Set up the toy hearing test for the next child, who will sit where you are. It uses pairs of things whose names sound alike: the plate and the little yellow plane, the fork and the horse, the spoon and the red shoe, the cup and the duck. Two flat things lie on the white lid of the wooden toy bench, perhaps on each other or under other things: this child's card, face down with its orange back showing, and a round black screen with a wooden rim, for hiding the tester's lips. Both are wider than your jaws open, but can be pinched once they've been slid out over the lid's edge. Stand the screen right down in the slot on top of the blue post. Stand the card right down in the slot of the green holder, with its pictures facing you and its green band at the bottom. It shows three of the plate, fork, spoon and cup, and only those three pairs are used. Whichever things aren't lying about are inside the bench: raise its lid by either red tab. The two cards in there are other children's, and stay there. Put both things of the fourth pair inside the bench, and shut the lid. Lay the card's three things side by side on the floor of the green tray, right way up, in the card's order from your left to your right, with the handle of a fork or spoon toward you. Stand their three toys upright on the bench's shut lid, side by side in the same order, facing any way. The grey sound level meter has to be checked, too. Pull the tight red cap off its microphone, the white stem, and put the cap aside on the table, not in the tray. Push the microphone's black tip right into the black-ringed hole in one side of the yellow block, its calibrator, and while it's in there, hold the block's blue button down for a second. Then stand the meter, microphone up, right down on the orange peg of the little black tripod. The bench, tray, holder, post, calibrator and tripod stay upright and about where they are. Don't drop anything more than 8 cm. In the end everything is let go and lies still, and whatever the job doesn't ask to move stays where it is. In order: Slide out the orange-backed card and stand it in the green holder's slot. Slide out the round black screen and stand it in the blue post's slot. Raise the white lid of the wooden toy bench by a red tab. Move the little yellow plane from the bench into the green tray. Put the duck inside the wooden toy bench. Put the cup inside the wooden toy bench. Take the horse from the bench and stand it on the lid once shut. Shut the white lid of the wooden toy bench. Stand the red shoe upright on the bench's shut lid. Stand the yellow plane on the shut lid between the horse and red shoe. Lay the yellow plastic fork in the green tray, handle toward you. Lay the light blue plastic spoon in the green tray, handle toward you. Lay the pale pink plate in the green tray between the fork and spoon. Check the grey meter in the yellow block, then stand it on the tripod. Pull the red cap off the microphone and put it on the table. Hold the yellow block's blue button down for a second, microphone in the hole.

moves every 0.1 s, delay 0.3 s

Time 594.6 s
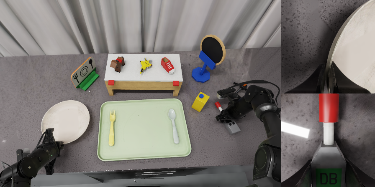C558 R588678326497600509595500532038 L416668297501582557502443582004

R502483501506501498490 L499492503
R502485501505500498490 L499492504
R501488501504500499490 L499492504
R501489501504500499490 L499493503
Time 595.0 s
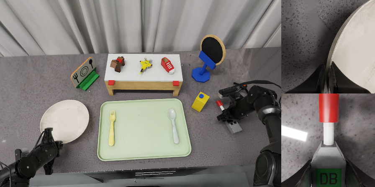C558 R588674326499599514595497532038 L416667296500583556501444583004

R501488501504501498490 L499496502
R501486501505501498490 L500498501
R501488501504501499490
R501492501503500499490
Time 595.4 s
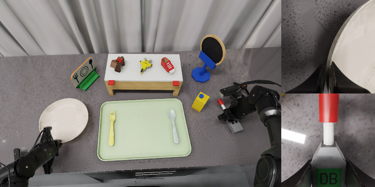C558 R588671326499599517595495532038 L416666297500582558501442582004

R501495501
R501495501
R501495501
R501495501
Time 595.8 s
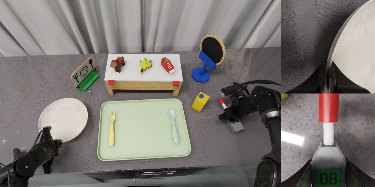C558 R588669326500598519595494532038 L416665297500582558501442582004

R501496501
R501497501
R501499501
hold
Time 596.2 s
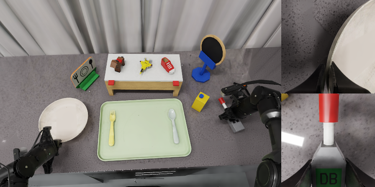C558 R589669326500598520595493532038 L416665297500581558500442581004

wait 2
L506498501499502499496
L512495501499505499496
L525491501499509500496
L533488501499512500496
L524492500499509501496
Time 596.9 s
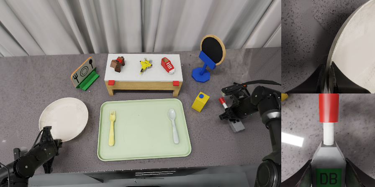C558 R589668326501598520595493532038 L418664298502581558502442581004

L524491501500509501496
L529490502500511502496
L526491502500510502496
L528492503500511502496
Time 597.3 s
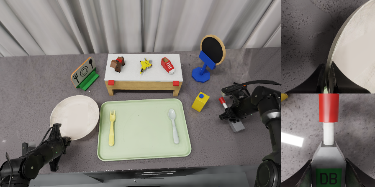C558 R589668326501598520595493532038 L428661298510581557511442581004

L532495504499513502496
L533496504500513502496
L535499505501513502496
L538501506501514503496
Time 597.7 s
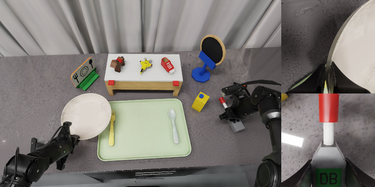C558 R589668326501598521595493532038 L438657299518581556521441578004

L540500508503515503496
L541503509504516502496
L542506509504516501496
L542508508504517501496
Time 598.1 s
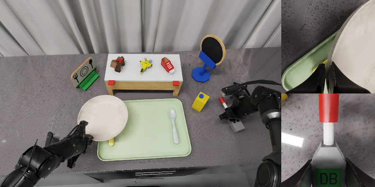C558 R589668326501598521595493532038 L450657298527582550533443575004

L529504507504512501496
L530505506504513500496
L534508506504514500496
L538510505504515500496
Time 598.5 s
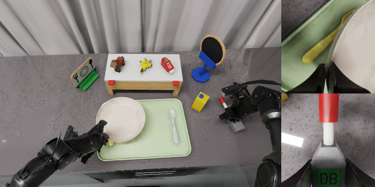C558 R589668326501598521595493532038 L464660300533583544546445570004

L528506504504511500496
L523503504505510499496
L521503504505509499496
L517501504504508499496
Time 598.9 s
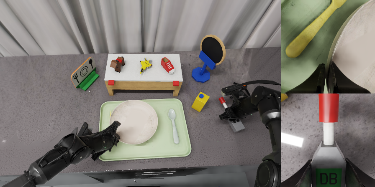C558 R589668326501598521595493532038 L474665301539584539555445563004

L510497503504505499496
L505495502504503499496
L503494502504502499496
L503494503504502499496
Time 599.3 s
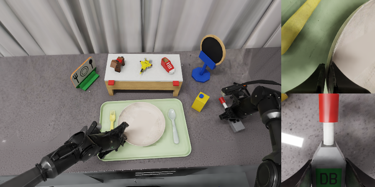C558 R589668326501598521595493532038 L479668301542584536559445559004

L502494503504502499496
L502495503504502499496
L501499502503501499496
L500504501
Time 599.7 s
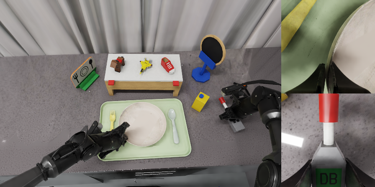C558 R589668326501598521595493532038 L480667302542583536559444558004

L499509500
L498513499
L498514499
L498513499
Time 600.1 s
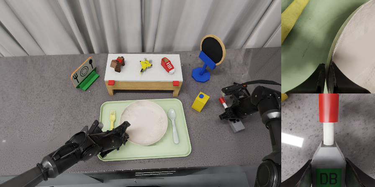C558 R589668326501598521595493532038 L481667302544581538559442556004

L498512499
L499512499
L499512499
L498511498
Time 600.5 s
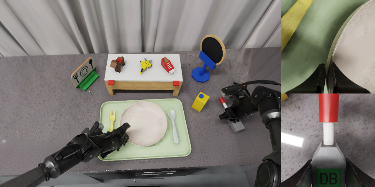C558 R589668326501598521595493532038 L481670302544581539559442555004

L498509498
L498507498
L498506498
L498505498
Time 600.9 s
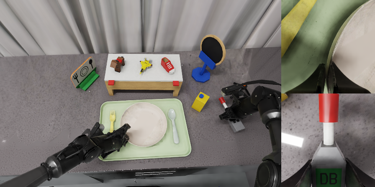C558 R589668326501598521595493532038 L481672303544581539560441555004

L498505498
L499504499499500501514
L499502499500500501505
hold
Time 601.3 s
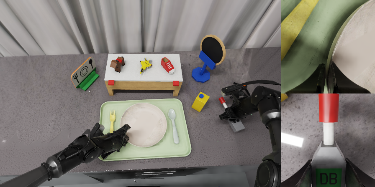C558 R589668326501598521595493532038 L481673302544581539560442555004

L498502499
L498502499
L498502499
L499502499
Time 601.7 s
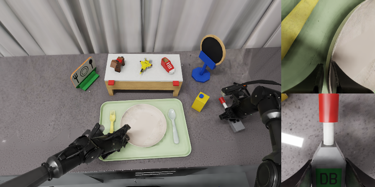C558 R589668326501598521595493532038 L481673302544581539559441555008

L499502499499500501515
L499502499499500500516
L499502499499500500508
hold
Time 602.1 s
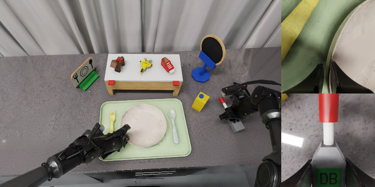C558 R589668326501598521595493532038 L481673302544581539560441555015

hold
hold
hold
hold
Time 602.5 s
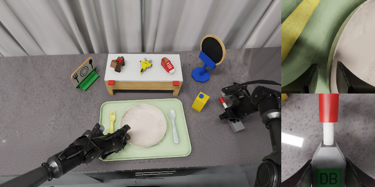C558 R589668326501598521595493532038 L481673302544581539560442555023

hold
hold
R496493500501498499490 L498498499
R493486500503496499490 L497496498
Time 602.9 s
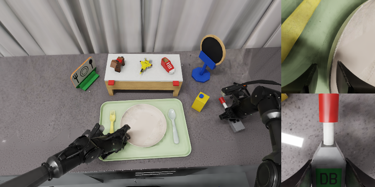C558 R589668326501598521595493532038 L480673302544581539560442555023

R485475498506491498490 L495491496
R478467496509487497490 L494485495
R481475496507490498490 L495486496
R479479496508488497490 L496479495
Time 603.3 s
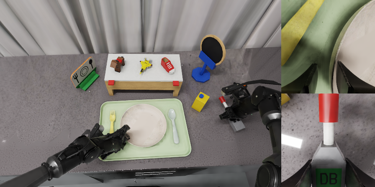C558 R588666326501597523594491533038 L480674302543582538560443556023

R476481495509486497490 L496472494503501498500
R471482495511483496490 L503468496507503495500
R470483497513482496490 L510468498511505493500
R470487498514482495490 L521471501515508490510
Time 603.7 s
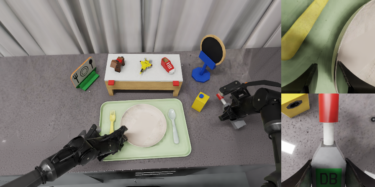C558 R582656325501594534588483544038 L478670300543582537560443556023

R471490499514482495490 L528471504518510487510
R471493500515482495490 L533471506520510485510
R471494502515482496490 L535470506521510484505
R470495503516482496490 L538468506522510483508
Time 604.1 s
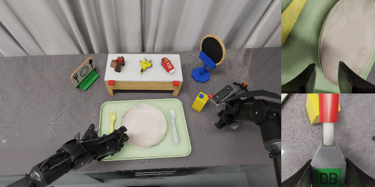C558 R573650321498589546577472558038 L480663298550576542559435547030

R470496503516482496490 L539467507522509483506
R470497503516482496490 L540467508522508484507
R470498504516482496490 L541465507523508483505
R470498504516483496490 L540464506523507483500
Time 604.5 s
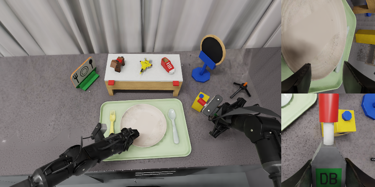C558 R562649318490580559559457568038 L492656300566556549552418523043

R470499504517483497490 L540462505524507483500
R470499505517483497490 L532465504520505486500
R470499505517483497490 L524467503517503487500
R471498505517484497490 L516470502512502490500
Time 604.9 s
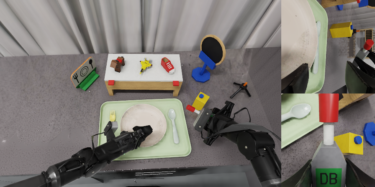C558 R554649316481572566543446572038 L502651302575540553544410505047

R474497505516486498490 L510471501509501491500
R479496506513489499490 L507473501507501492500
R482496507511492499490 L506474500506501492500
R485495508510494500490 L506475500506501492500
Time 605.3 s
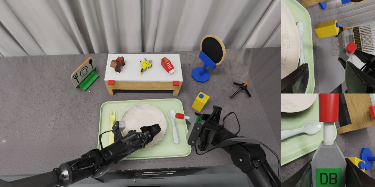C558 R543651314467562572523432569038 L508649303579529554539408493047

R488496508509496500490 L506474500506501492500
R490496508508496500490 L505478500505501493500
R491496507507497501490 L503485500503501496500
R494495508506498501490 L501491499502501497500
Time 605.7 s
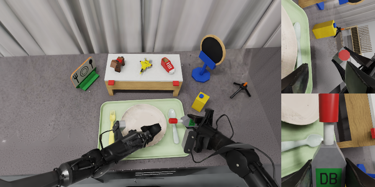C558 R538652313461556573513425565038 L509646303580526555536407491047

R494496508506499501490 L500495499
R493496508506498501490 L499497500
R495497508505500501490
R498497508503501501490
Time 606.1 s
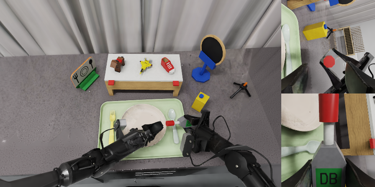C558 R535652312457553573509422562038 L510643303581521555533406488047

R500498508501503502490
R501498508501503501490 L499502501
R501498508501503501490
R501498508501503501490
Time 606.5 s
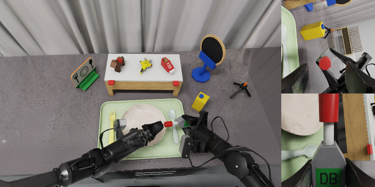C558 R534651312455551573507420559038 L510642303581520555532406487047

R500499507
R500500505
R500500503
R500499502
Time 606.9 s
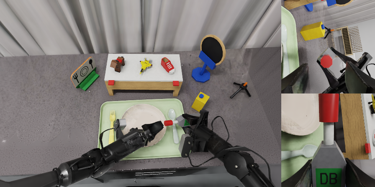C558 R534651313455549575509420559038 L510642303581520555532406487047

R500498501
R500498501
hold
hold
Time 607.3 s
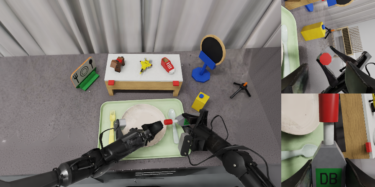C558 R534651314456550575509420559038 L510642303581520555532406487047

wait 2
L503501502500499501500
L506502504
L512504508500498502500
L518505511500497502500
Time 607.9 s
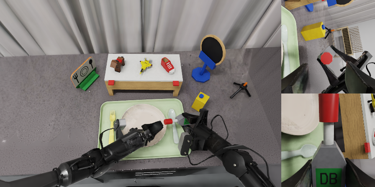C558 R534651314456549575509420559038 L510642303581520555532406487047

L520504512501497501500
L519504512
L517502510
L515500509
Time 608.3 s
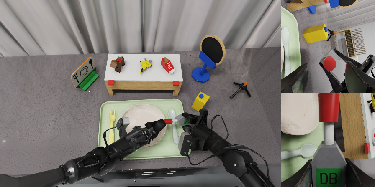C558 R534651314456549575509419559038 L514645307579523557535407489047

L511498507
L508497505
L505496503
L504495502
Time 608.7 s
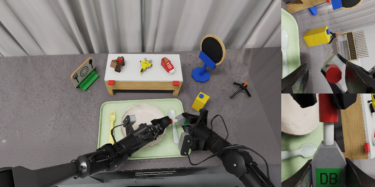C558 R534651314456549575509419558038 L518647310578523558535407489047

L503494501501500499460
L502494501501500499460
L502495500501500500468
L500501500500500502482
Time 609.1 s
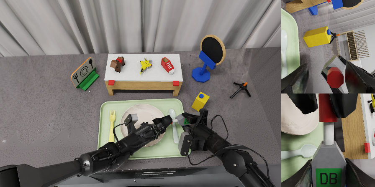C558 R534651314456550575509419559038 L519647311578523558535407489040

L500501500500500501482
L500500500499500501482
L498500498
L497500496499499501490
